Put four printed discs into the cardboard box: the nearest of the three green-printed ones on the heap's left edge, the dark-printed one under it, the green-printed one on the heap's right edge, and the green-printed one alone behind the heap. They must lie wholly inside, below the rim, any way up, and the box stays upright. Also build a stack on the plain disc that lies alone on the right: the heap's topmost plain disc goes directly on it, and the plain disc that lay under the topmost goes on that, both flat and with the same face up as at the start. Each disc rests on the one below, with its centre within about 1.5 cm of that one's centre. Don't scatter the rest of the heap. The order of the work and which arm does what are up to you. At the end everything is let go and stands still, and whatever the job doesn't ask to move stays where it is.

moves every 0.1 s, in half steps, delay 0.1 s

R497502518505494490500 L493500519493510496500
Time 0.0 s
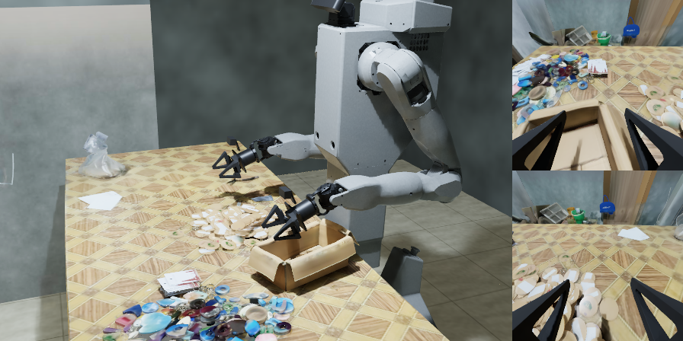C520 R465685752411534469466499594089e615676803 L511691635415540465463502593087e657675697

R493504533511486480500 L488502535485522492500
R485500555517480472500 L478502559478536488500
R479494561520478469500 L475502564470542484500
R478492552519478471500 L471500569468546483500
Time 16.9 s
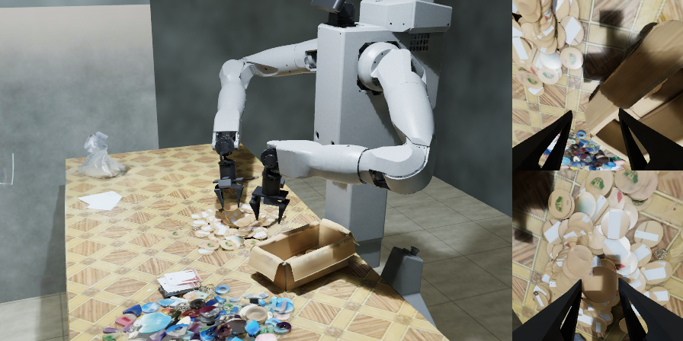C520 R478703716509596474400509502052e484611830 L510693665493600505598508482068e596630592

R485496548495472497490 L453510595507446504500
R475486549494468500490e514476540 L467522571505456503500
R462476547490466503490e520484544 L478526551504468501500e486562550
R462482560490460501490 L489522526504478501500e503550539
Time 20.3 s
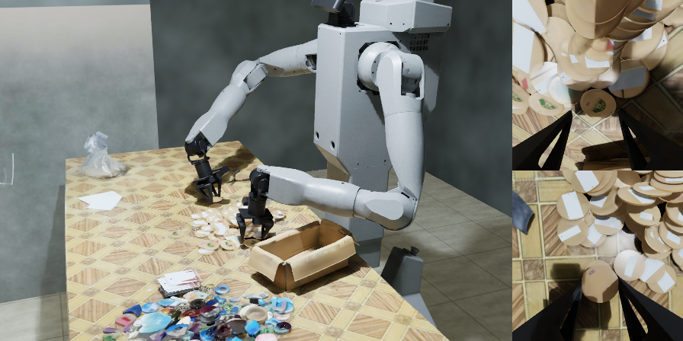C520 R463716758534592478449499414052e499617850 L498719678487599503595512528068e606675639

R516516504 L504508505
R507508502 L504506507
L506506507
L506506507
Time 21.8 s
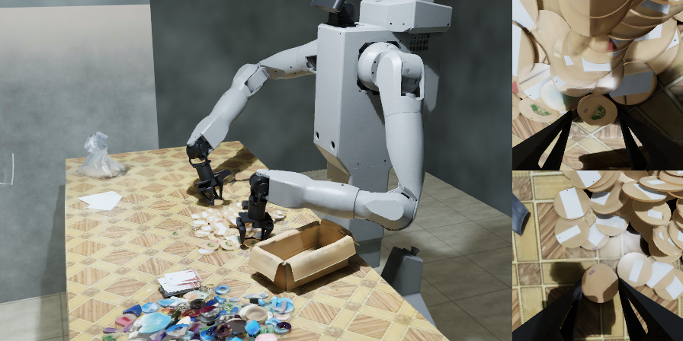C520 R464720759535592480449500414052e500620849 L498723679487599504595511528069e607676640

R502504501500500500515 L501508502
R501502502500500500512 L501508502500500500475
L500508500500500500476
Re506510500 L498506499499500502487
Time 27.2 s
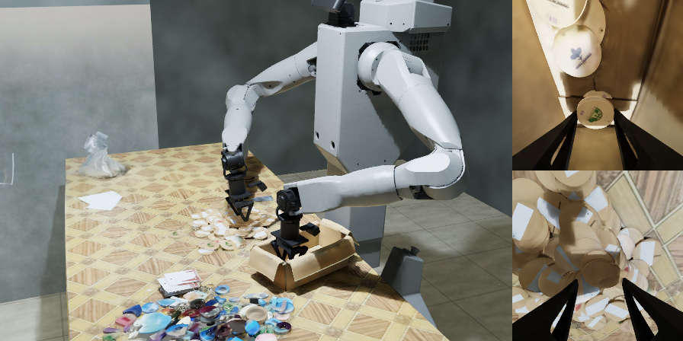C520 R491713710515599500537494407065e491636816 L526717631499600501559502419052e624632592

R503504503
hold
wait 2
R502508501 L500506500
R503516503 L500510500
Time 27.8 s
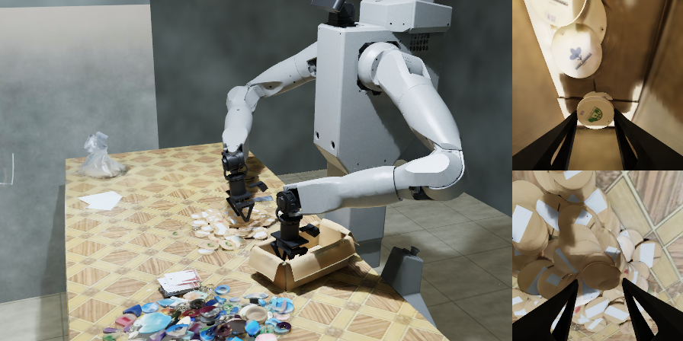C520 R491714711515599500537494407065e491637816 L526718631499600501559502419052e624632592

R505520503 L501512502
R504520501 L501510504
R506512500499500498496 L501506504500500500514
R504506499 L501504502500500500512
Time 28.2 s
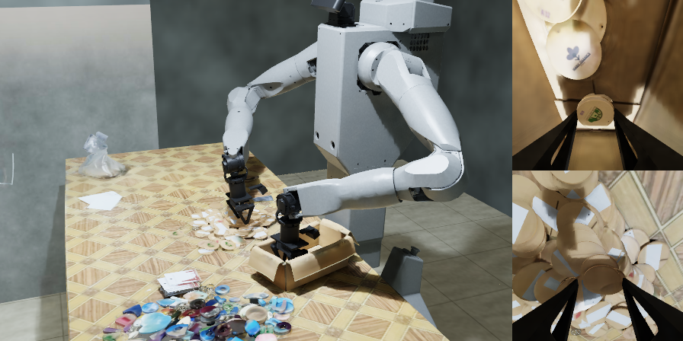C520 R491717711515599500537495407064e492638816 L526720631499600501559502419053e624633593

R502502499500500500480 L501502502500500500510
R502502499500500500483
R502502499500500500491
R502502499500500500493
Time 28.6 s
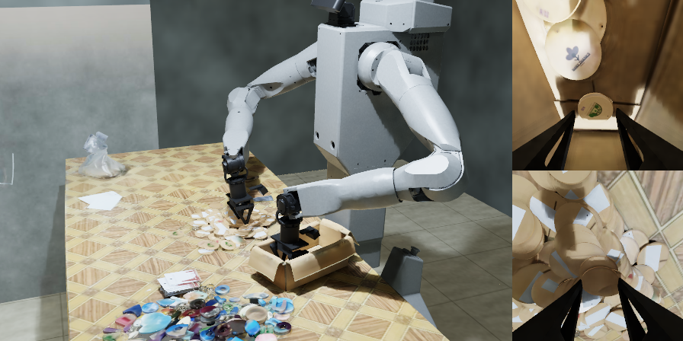C520 R491717711515599500537494407051e492638816 L526720631499600501559502419060e624633593

R500502500500500500493
R500502500500500500493
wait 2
R500498500 L500482500
R500492500 L500464500
R496478499 L499428496
R493464498 L497400497
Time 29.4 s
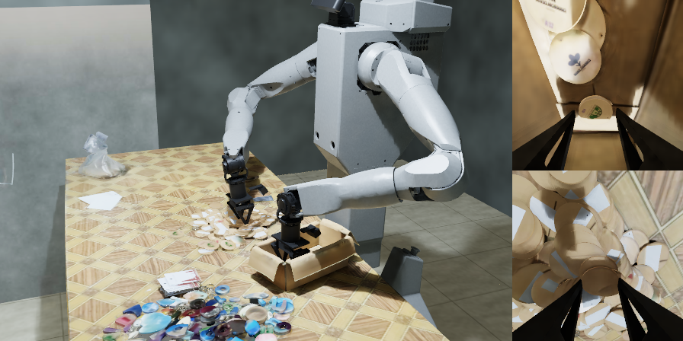C520 R492716711515599501537495407051e492637817 L529716633502600502558501419060e623631592

R486442508 L473378500
R472424519 L455376511
R447436560498506507490 L432414539
R434462593500510513490 L414448561501498504500
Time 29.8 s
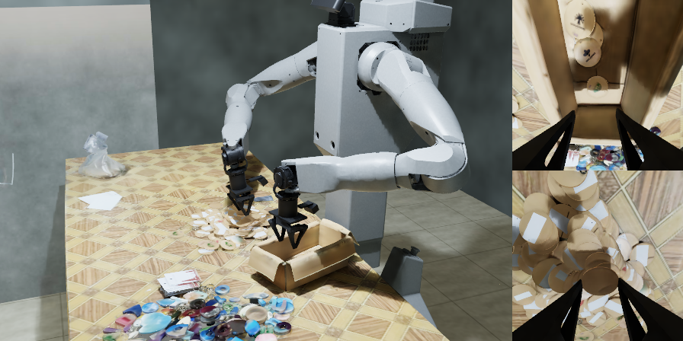C520 R489705714515599499537494407051e492633822 L522695634501600499559499419060e618629591

R430484623503512511490 L404478577
R435494630503512510490e540466607 L407494578
R434490626501512510490e545466601 L406500570502498501500
R440492627501512510490 L402498569e391530535
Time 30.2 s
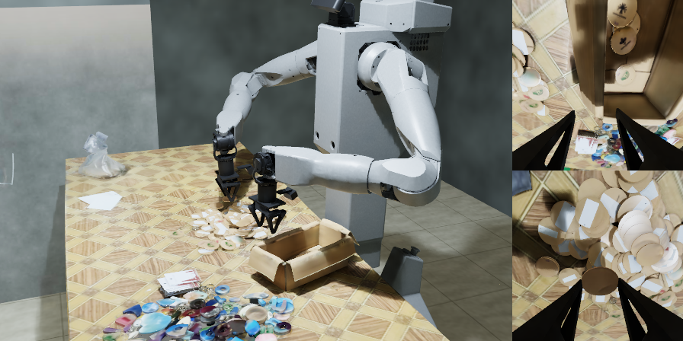C520 R475703737507600499530497405051e496625840 L506693647501600501559500420060e602639597

R441500624503512510490 L398498570501496504500e385516535
R438504621503512510490 L392498570e382510539
R463530580502508506490 L383496569501496504500
R479550542 L387496576
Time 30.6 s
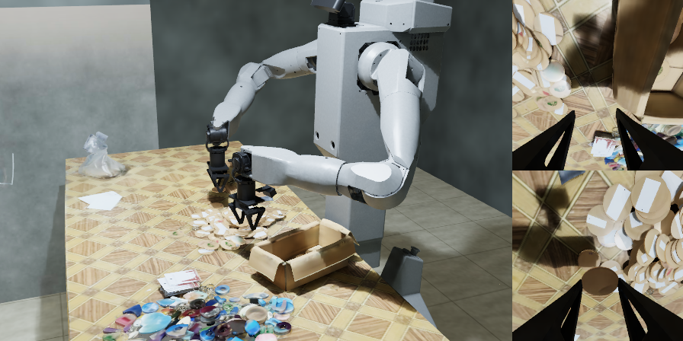C520 R464705759500600501523501403051e503620852 L489696660501600501561500421060e583644605

R500548506 L395504575501496502500
R509540495 L397510575e388490557
R503518495 L396512579500496500512e386478557
R497504497 L386504578501496502512e384476564
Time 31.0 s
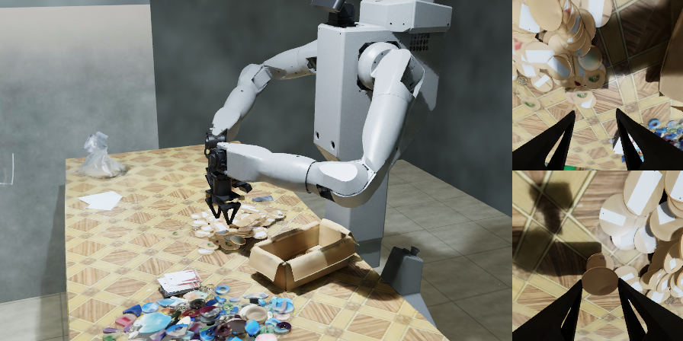C520 R465713760501600501524501403051e505621853 L473701674502600501562499422064e564646618

R498496499 L376498575499496504509
R495494497 L381498584501498504500
R497494497 L390506585e400478593
R498494499 L394512584501498502500e402472598
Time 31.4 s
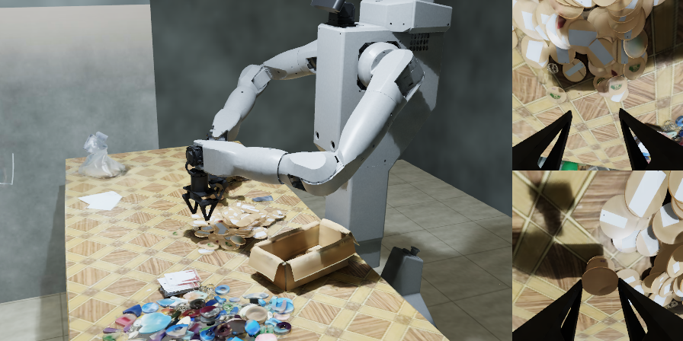C520 R465714760501600501524501403051e504621853 L451702687500600501565501424070e546643632

R498496499 L398518577
L399518574501498502500e419476612
L430538552e446486591
L459558531e469498570
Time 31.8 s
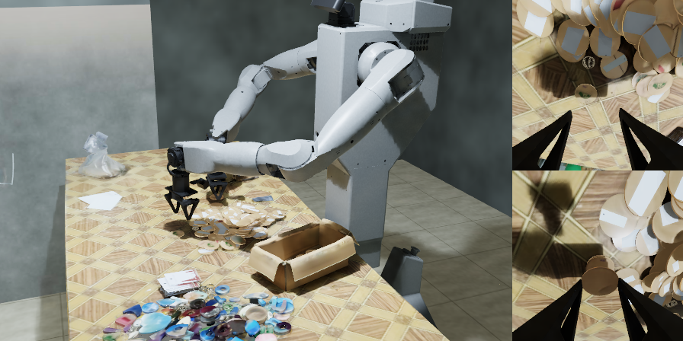C520 R465713760501600501524501403051e504621853 L434707699499600501566502425070e533641648

L487556512
L501546498
L502524491
L498506494
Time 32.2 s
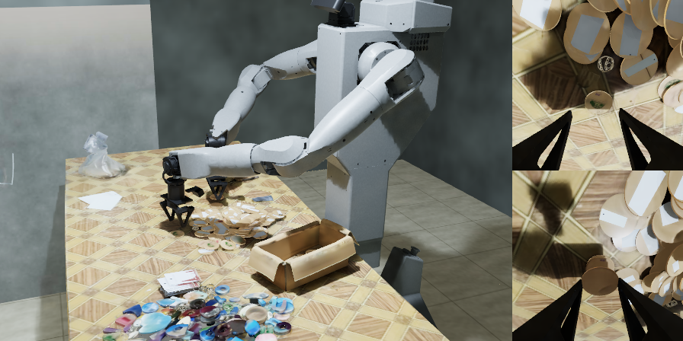C520 R465713760501600501524501403051e504621853 L433716700499600501566501425070e530641656

hold
hold
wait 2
R500510500 L500508500
R502520499 L499518498
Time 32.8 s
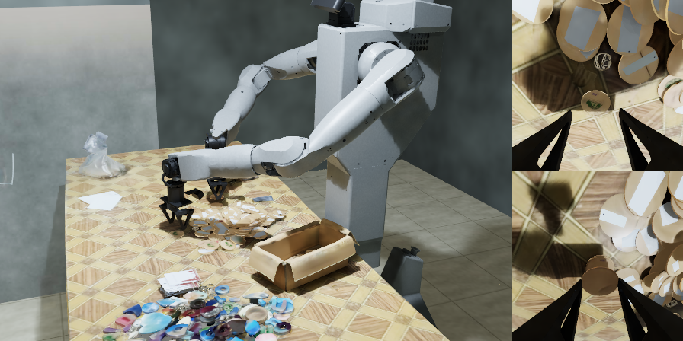C520 R465713760501600501524500403051e504621853 L433717700499600501566501425070e530641656

R502526499 L499520498
R503526497 L503522497
R506520498 L504518499
R504514499 L502512499
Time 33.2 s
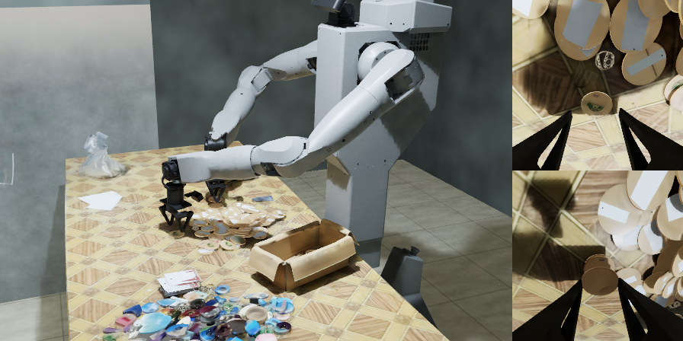C520 R464716759500600500524500403051e504623852 L433720700499600501566501425070e530641657

R504510501 L502506501
R502506501
R502504501
R502504499
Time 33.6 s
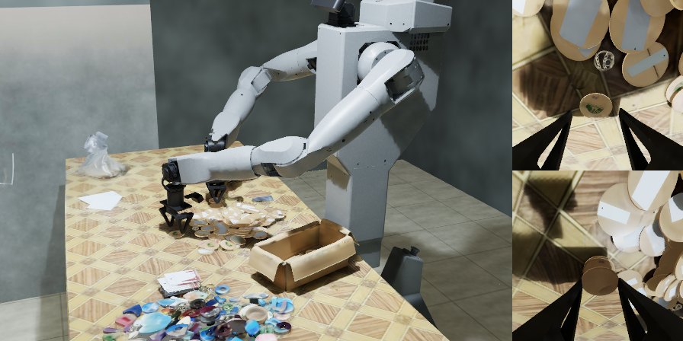C520 R464717759500600500524500403051e504623851 L433720699499600501566501425070e530642657

R502504499
R502504501
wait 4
R502508501 L497512497
R503514503 L494522495
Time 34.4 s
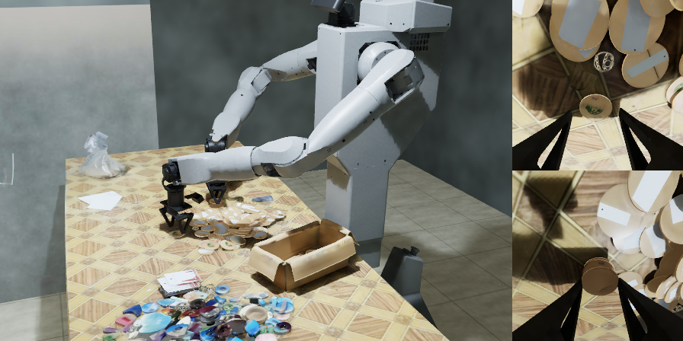C520 R464718759500600500524500403051e504623851 L433721700499600501566501425070e530642658

R504516505 L497522497
R505516503 L500518500
R502508501500500500515 L500510500502500499496
R502504499500500500515 L499506498
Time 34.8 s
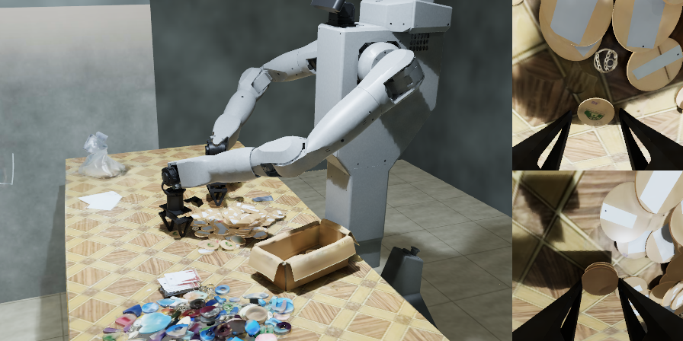C520 R465720760500600500524500403053e505624851 L432724699499600500566501425070e530642659

R500502500500500500512 L499504498502498499474
L498504501502498501475
L500506500500498500486
L501504502502500501492
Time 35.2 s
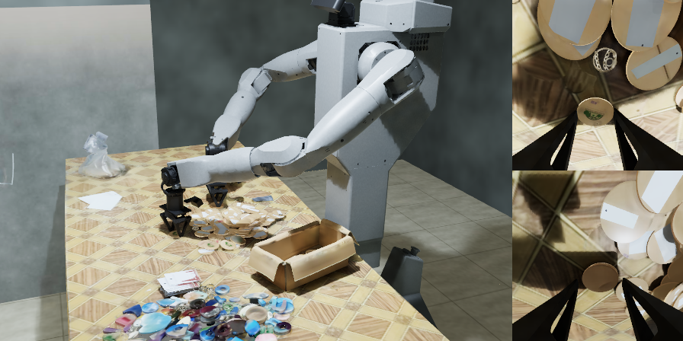C520 R464721760500600500523500403064e505624851 L432724699500600500566500425053e530642659

L501504502502500501492
L500504500502500501492
L499504504
L499504504
L499504504
L499504502
L499504502
L499504502
L499504502
L499504502
L499504502
R500486500 L500484500
R502472499 L502466499
R500444500 L521444481
R496424501 L540428461
R489400503 L558438437
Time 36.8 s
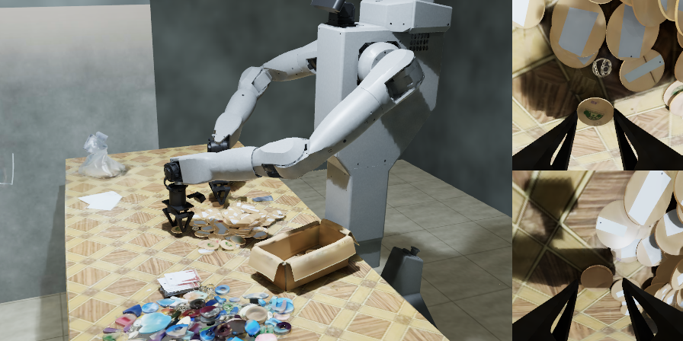C520 R467714760502600501524500403064e505621853 L437716700499600502565502424053e534642651

R488388502 L572460420496500499490
R494396502 L588476417
R494408502 L592476418497500497490
R495432504 L595472419
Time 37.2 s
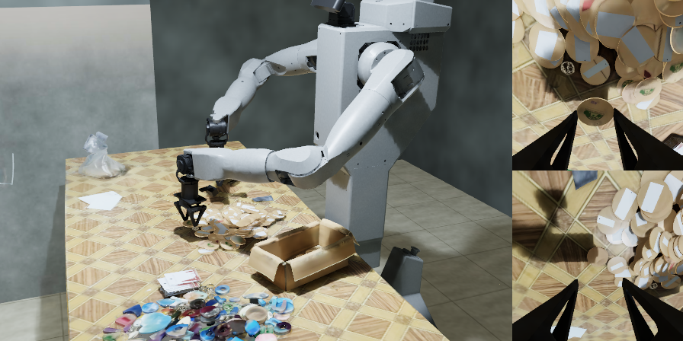C520 R466695759501600500523500403064e505615856 L451710687499600501564502423053e545642633

R496450501 L593468422498502499490
R496474501 L592464418
R499488502 L596464415498502499490e579464401
R501496502 L599466414e581456402
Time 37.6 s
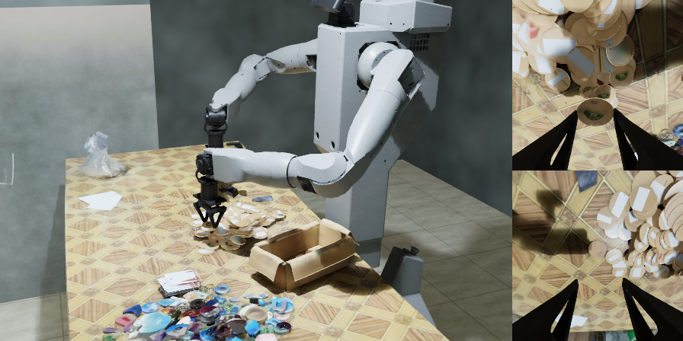C520 R465688759500600500523500403064e504612858 L468704676499600503563503422053e559640616

R501496502 L597460412
R501496502 L599456412496502499490e593452414
R499496502 L603458413e599448418
L603462413e603446425
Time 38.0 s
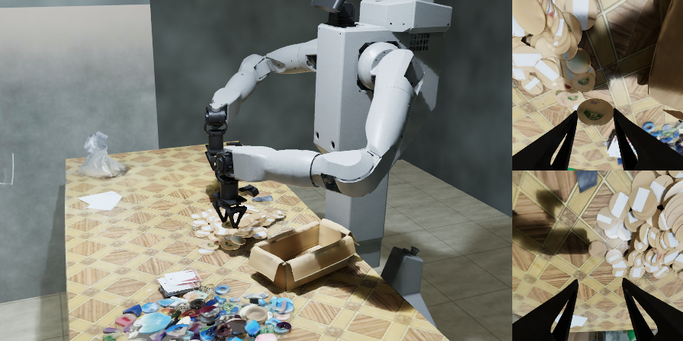C520 R465688759500600500524500403064e504612858 L484698663499600502562502421053e574633601

L605468412496502499490e608446430
L608478413e613446439
L610484415e617444446
L612492414498502499490e622444453
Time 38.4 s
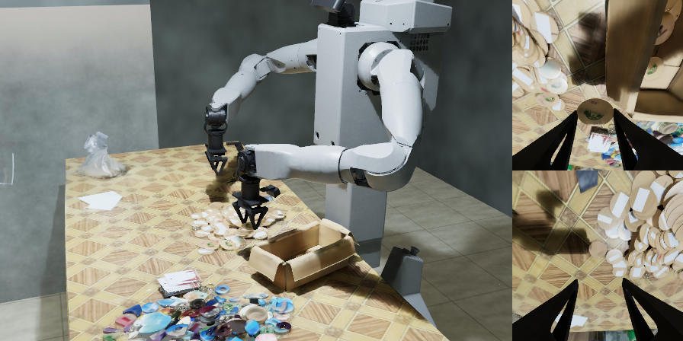C520 R465688759500600500524500403064e504612858 L501694650499600502561502421053e592625590

L612498414e623442459
L612510414497502497490e619442466
L608512413e613440474
L585510429495502497490e588448482
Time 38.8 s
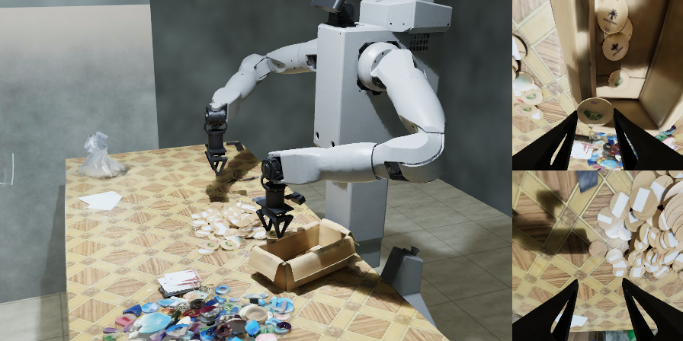C520 R465688759500600500524500403064e504612858 L520696638499600503559503419053e610616584

L563506446
L531500472
L510496493
L502494499
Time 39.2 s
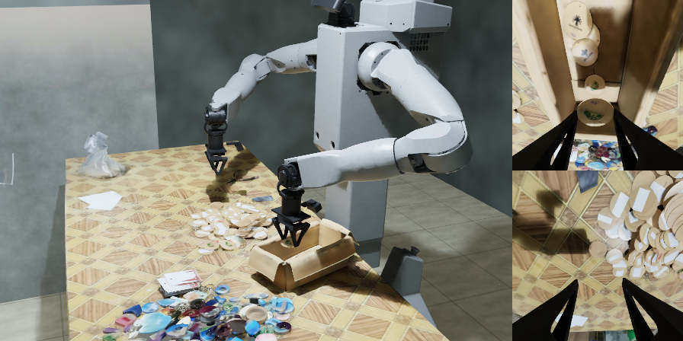C520 R465688759500600500524500403064e504612858 L527697631500600502559502420053e620611583

L499494498
L501494498
L501496496
hold
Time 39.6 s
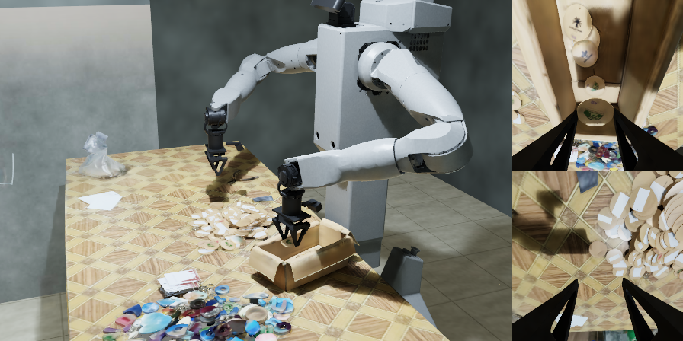C520 R465688759500600500524500403064e504612858 L528697631500600502559502419053e620611583

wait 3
L496512499
L493526498
L492548500
L495568504
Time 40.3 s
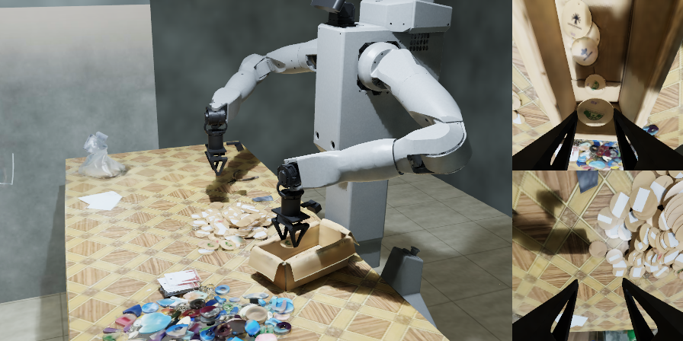C520 R465688759500600500524500403064e504612858 L526700630498600501558501419053e619613583

L502578506
L502576506
L502560506
L501546504
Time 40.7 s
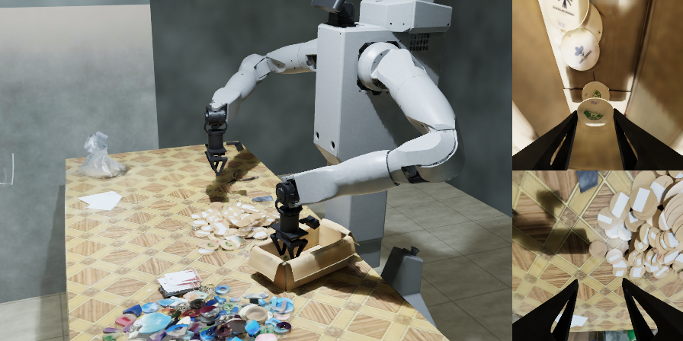C520 R465688759500600500524500403064e504612858 L526714631500600501558501418053e617618585

L499528504
L499520502
L501514502
L500514500
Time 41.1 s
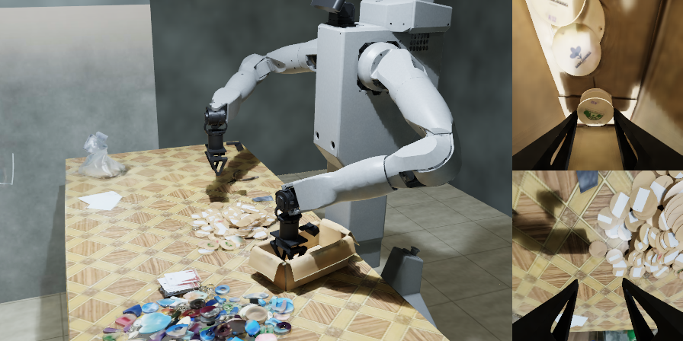C520 R465688759500600500524500403064e504612858 L526717631500600501558501418053e616620586

L501510502500498500514
L501508502500498500512
L501504502500500500510
L501504502
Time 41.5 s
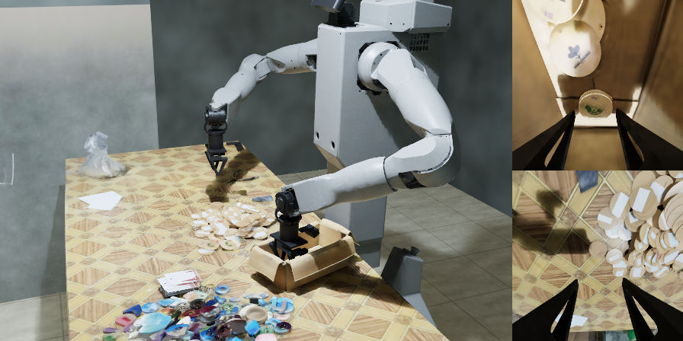C520 R465688759500600500524500403064e504612858 L526718631500600501558501419060e616620586

L501504502
L501504502
L501504502
hold
hold
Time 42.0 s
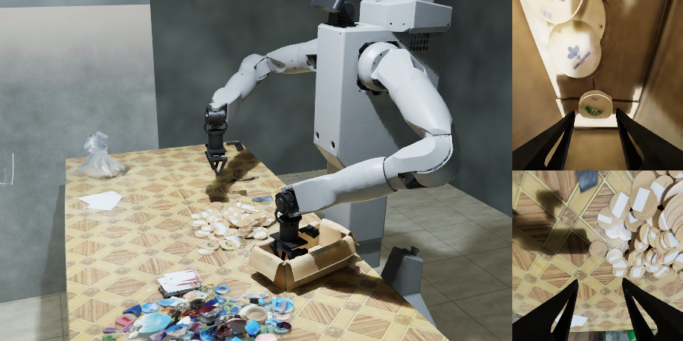C520 R465688759500600500524500403064e504612858 L526719631500600501558501419061e616620586

hold
L500486500
L500472500
L499446498
L499426498
L494400493
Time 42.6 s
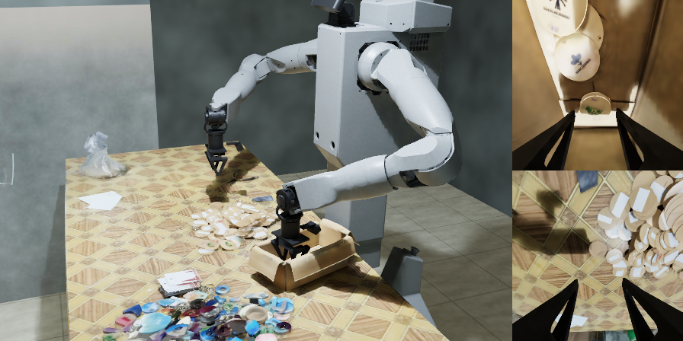C520 R465688759500600500524500403064e504612858 L528713632502600501558500419061e617618585

L493388490
L496396493
L498410492
L500434494
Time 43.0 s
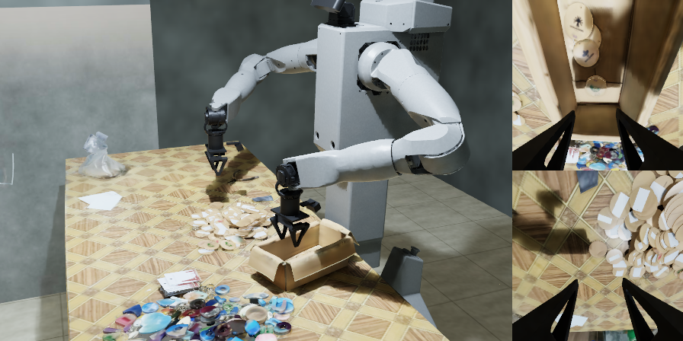C520 R465688759500600500524500403064e504612858 L527694631501600501559500419061e619611583

L499450496
L499472496
L499486498
L501494498
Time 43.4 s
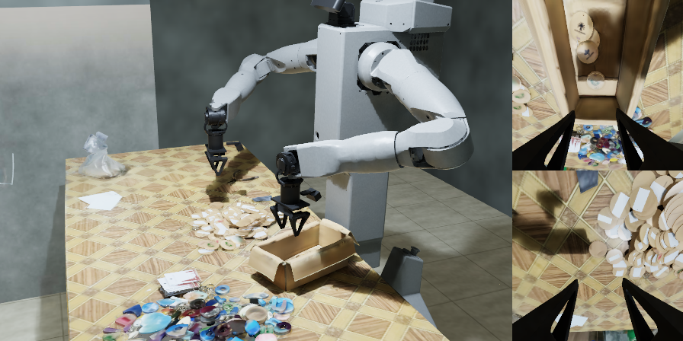C520 R465688759500600500524500403064e504612858 L526688631500600501559500419061e620608582

L501494498
L499494498
L499496498
hold
